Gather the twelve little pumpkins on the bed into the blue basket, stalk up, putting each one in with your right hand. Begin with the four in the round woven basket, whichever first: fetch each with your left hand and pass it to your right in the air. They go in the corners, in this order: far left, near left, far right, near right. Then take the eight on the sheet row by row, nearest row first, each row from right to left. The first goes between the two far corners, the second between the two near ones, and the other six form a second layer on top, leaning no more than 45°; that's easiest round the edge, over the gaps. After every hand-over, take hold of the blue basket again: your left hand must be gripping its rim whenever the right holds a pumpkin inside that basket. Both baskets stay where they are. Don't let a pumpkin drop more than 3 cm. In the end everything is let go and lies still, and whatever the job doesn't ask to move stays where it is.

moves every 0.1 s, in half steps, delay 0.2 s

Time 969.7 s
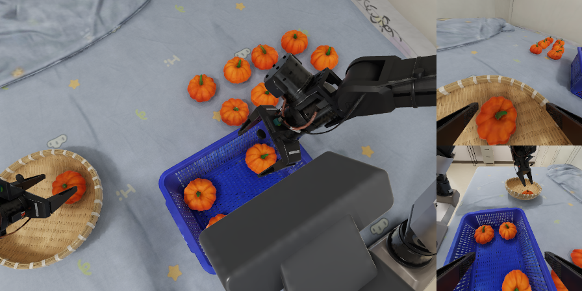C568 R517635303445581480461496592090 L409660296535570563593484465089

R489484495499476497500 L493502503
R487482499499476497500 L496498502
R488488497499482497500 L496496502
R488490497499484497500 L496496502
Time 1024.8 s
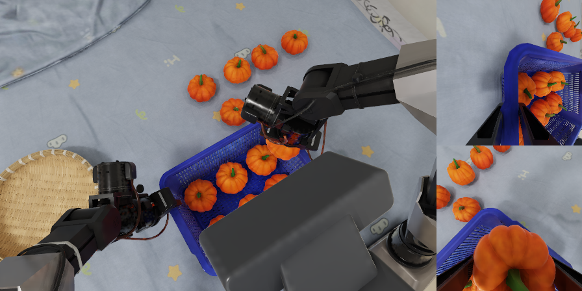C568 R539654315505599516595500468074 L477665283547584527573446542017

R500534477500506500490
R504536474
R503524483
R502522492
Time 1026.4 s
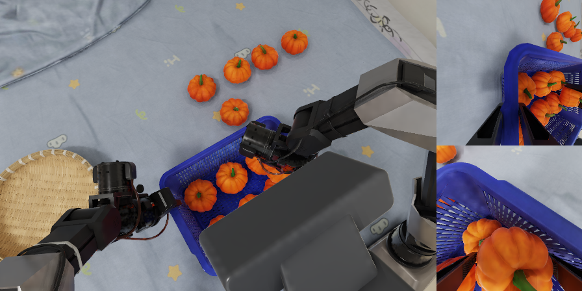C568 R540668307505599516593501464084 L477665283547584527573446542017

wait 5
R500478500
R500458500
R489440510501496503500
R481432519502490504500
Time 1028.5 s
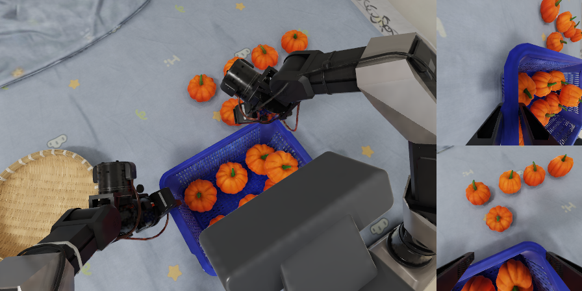C568 R524656335494596526598502519093 L477665283547584527573446542017

R479514534503484499500
R480514537503484502500
R486510522502492501500
R489512514502494501500
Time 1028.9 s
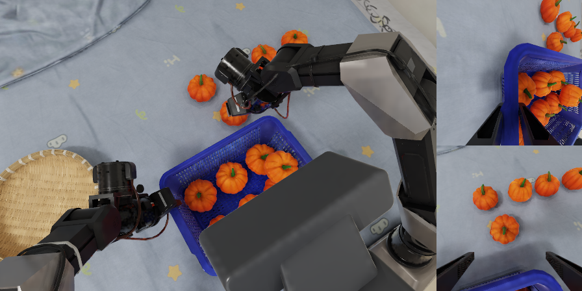C568 R520658342491596527595501530093 L477665283547584527573446542017

R489512514502492501500
R491514515500494500500
R492512514500496500500
R491512511502494501500
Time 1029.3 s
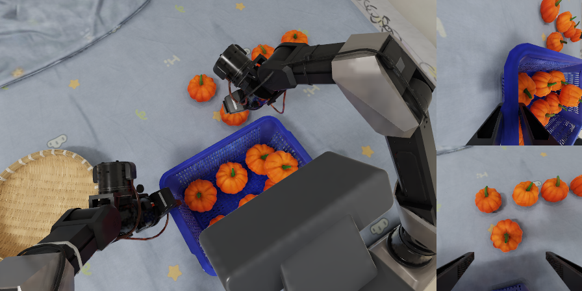C568 R518660345489595528594501535093 L477665283547584527573446542017

R492512509
R494512510500496500500
R495510509
R494506506
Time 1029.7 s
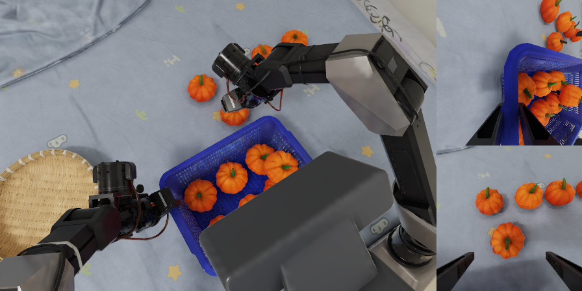C568 R516662348488595528592500539093 L477665283547584527573446542017

R496502502
hold
hold
hold
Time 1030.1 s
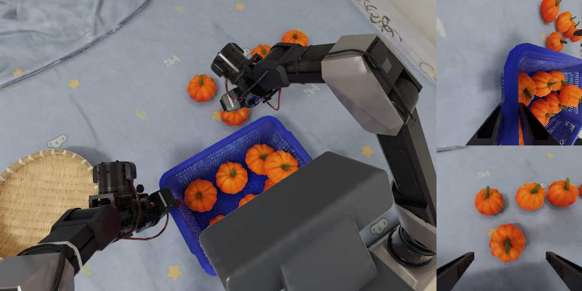C568 R516663349488595528592500539093 L477665283547584527573446542017

R493524503
R489550507
R490572508
R495582509
R498570508
R499556506
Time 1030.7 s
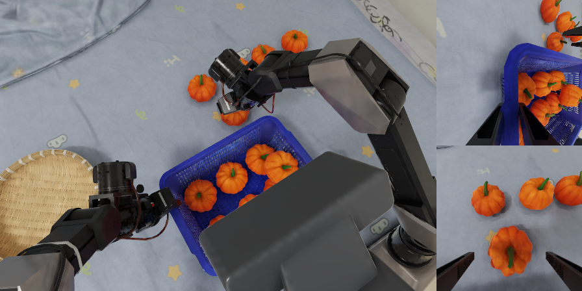C568 R513671351486595529592501539093 L477665283547584527573446542017

R499538502
R499526502
R499514502
R500506500
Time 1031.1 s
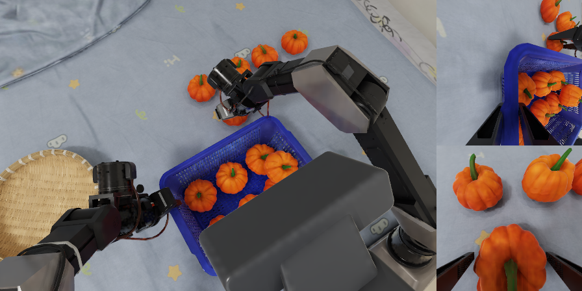C568 R513681352487595528592500539093 L477665283547584527573446542017

R500504500500498500460
R500500500502498501460
R500500500500500500460
R501500498500500500460
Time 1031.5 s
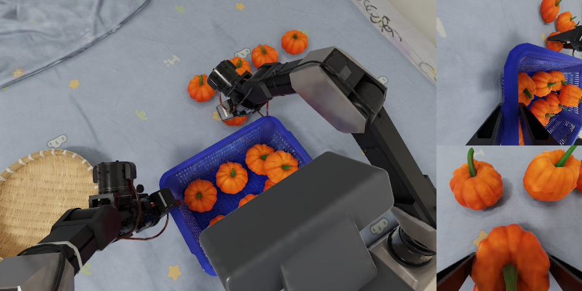C568 R513682352487595529592501540079 L477665283547584527573446542017

R501500498500500500460
R500500500500500500460
R501484494
R504466490
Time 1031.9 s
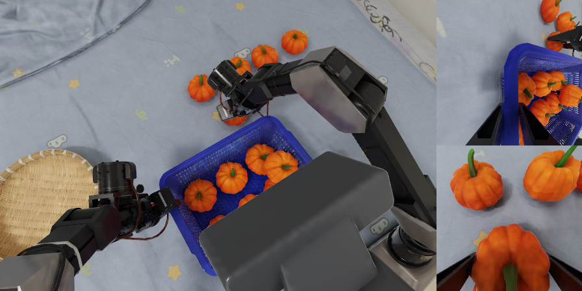C568 R513682352487595529592501540079 L477665283547584527573446542017

R504442486
R505424484
R503414483
R502412482
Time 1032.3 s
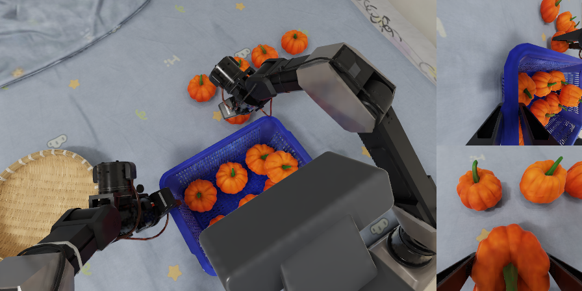C568 R514676351488595528592500540079 L477665283547584527573446542017

R499442490
R495470497
R498492499
hold
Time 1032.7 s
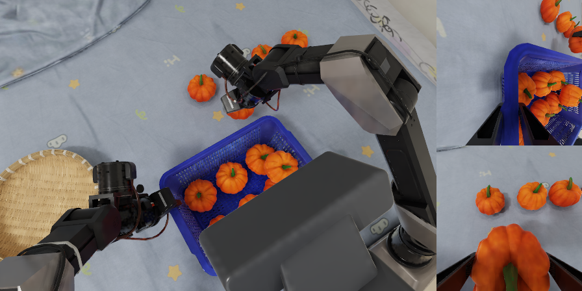C568 R515664348487595528591501540079 L477665283547584527573446542017

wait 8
R500478493
R500454488
R498444473
R499442460
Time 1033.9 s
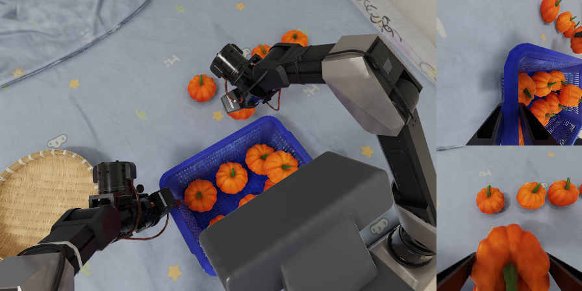C568 R516662347488595528592500540079 L477665283547584527573446542017

R502456443
R505470435
R504482432
R505488430
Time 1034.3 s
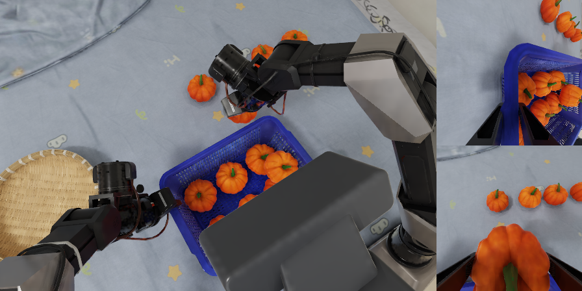C568 R516653339487595528592500540079 L477665283547584527573446542017

R507498431
R507504431
R507518436
R504530439
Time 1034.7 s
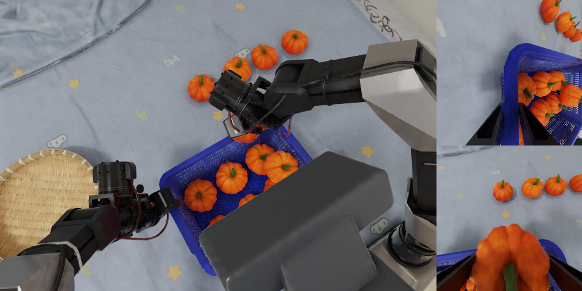C568 R517651325487595528592500539079 L477665283547584527573446542017

R507544455
R506546471
R506542483
R505528489
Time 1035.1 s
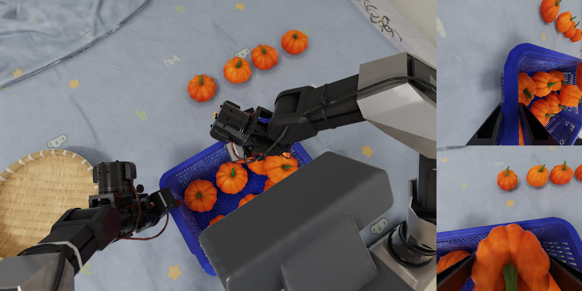C568 R517657316486595528592501540079 L477665283547584527573446542017

R503524495
R501524498
R503524499
R506524499
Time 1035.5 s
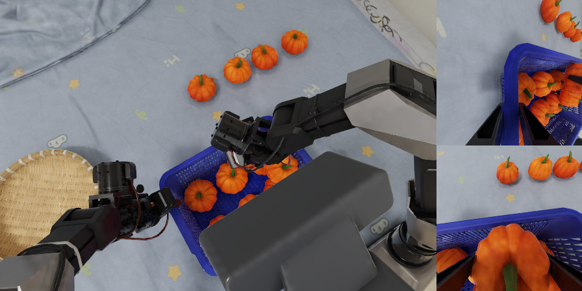C568 R517662314486595528592501540078 L477665283547584527573446542017

R504522498
R504520498
R504520500
R504518500
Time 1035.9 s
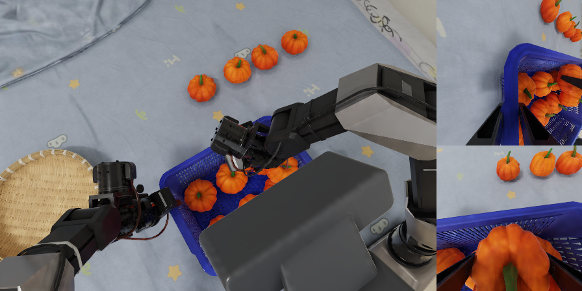C568 R517665313486595528592501540078 L477665283547584527573446542017

R504512500499500497514
R504508500499500497511
R503504502498500499508
R502504501
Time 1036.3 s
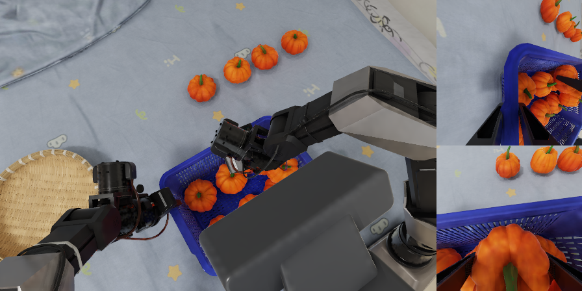C568 R517668313487595528592501540083 L477665283547584527573446542017

R503502502
R503502502
R502502501
R502502501
R503502502
R502502501
hold
R502502501
R503502502
R502502501
R501502503
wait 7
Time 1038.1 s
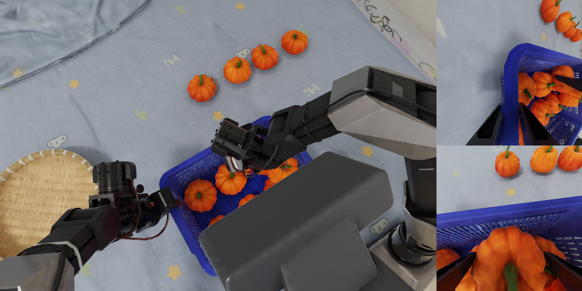C568 R517668313487595528592501540088 L477665283547584527573446542017

R501478498
R500456500
R503440514502500504500
R507432528506502506500
R518448544507504504500
R525464558507504504500
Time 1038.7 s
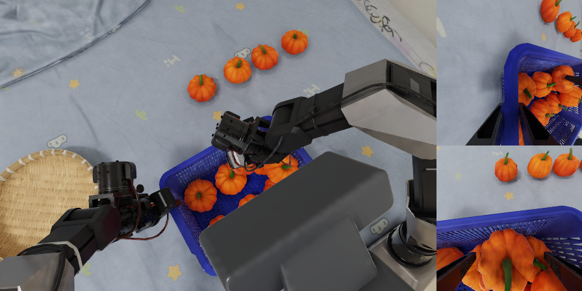C568 R518661314488595528591500540088 L477665283547584527573446542017

R535482566507504504500
R535490566507504504500
R537494565507506504506
R537498565507506504506
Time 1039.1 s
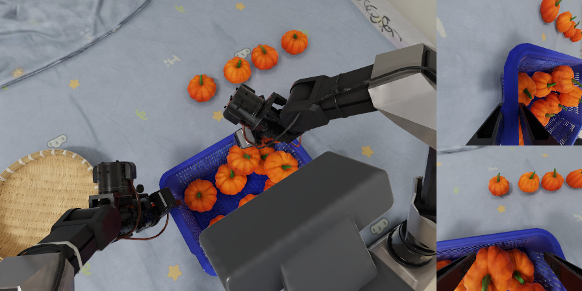C568 R523656325486594532592500540088 L477665283547584527573446542017

R537502565508506502500
R537506565508506502500
R536508564508504502500
R537508562508504502500
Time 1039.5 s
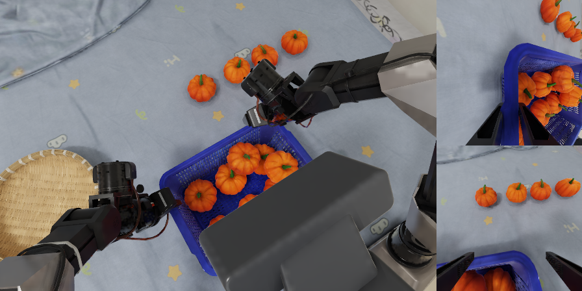C568 R530656340485592537593500538093 L477665283547584527573446542017

R537510562506506501500
R538512564506506501500
R536512564506506501500
R536510564508506502500
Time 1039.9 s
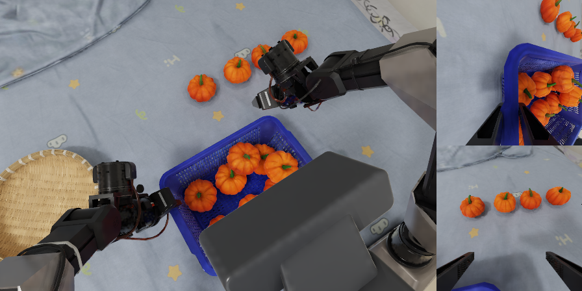C568 R537657352484589542593500536093 L477665283547584527573446542017

R535510566508504502500
R536512564508504502500
R535512566508506502500
R536512564506504501500
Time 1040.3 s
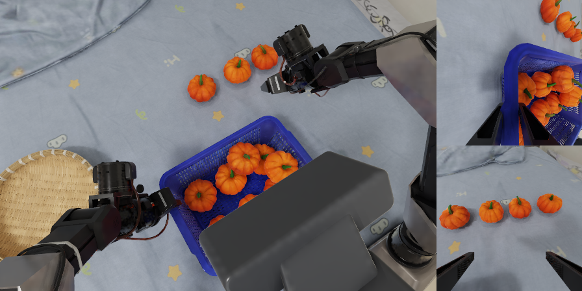C568 R543659363483587546594500534093 L477665283547584527573446542017

R535510566508504502500
R535512566508506502500
R535512566506504501500
R535514566506504501500
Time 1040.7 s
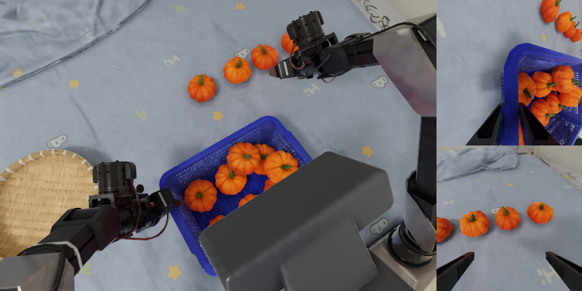C568 R549660376483584551595500532093 L477665283547584527573446542017

R535514566506504501500
R534514563506504501500
R533514560505504503500
R527512552
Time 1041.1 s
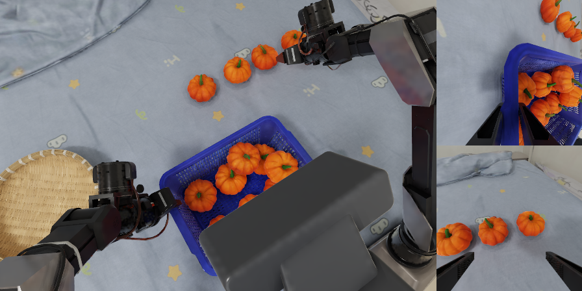C568 R555662389483582555595500530093 L477665283547584527573446542017

R523510542504502500500
R511508523
R510506518
R509502520
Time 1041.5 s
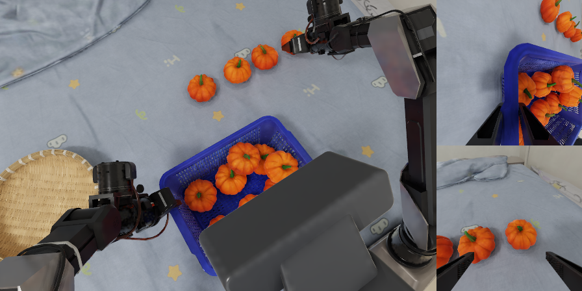C568 R560664398483580557596500529093 L477665283547584527573446542017

R512502522502502501500
R508506517
R508506514
R508504514
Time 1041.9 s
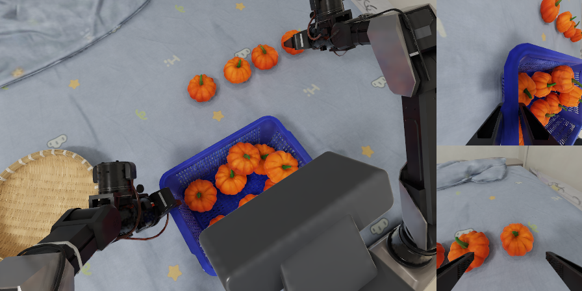C568 R562664402482579558596500529093 L477665283547584527573446542017

R508502514503502499500
R506502513
R503502507
R502500504
